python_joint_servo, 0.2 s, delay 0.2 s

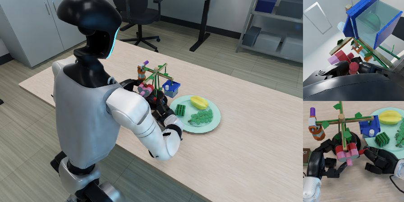R joints -33 -28 23 18 72 31 3, 282 -10 99, 29 79 54, 71 20 -67, 12, tips -32 76 131, -33 94 124, -59 42 53. L joints -10 27 -21 -17 -22 11 23, 259 55 124, 26 -96 9, 96 26 0, 38, tips 26 61 119, 27 107 122, 54 44 49. Camera -220 -413 694, 55 48 -68, 66 -75 0
right.servo_j([-0.583, -0.486, 0.407, 0.313, 1.264, 0.547, 0.044])
right.gripper.move(0.012)
right.move_thumb(-0.032, 0.076, 0.131)
right.move_index(-0.033, 0.094, 0.124)
right.move_middle(-0.059, 0.042, 0.053)
left.servo_j([-0.175, 0.463, -0.358, -0.291, -0.389, 0.201, 0.409])
left.gripper.move(0.038)
left.move_thumb(0.026, 0.061, 0.119)
left.move_index(0.027, 0.107, 0.122)
left.move_middle(0.054, 0.044, 0.049)

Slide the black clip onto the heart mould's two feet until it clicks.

right.servo_j([-0.572, -0.455, 0.427, 0.295, 1.262, 0.541, 0.017])
right.gripper.move(0.000)
right.move_index(-0.033, 0.095, 0.124)
left.servo_j([-0.178, 0.468, -0.353, -0.281, -0.394, 0.193, 0.402])
left.gripper.move(0.000)
left.move_index(0.028, 0.107, 0.122)
